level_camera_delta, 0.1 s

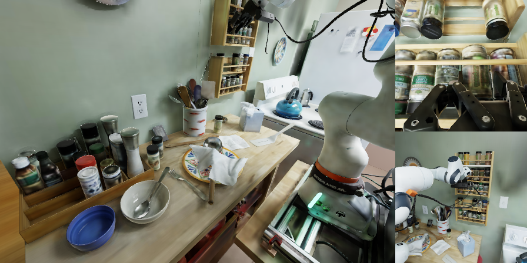R 192 -85 1057, -46 71 54, -75 1 -66, 53. Camera 469, 3 47 88, 100 -6 0

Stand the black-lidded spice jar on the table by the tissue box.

R499500500499500501500
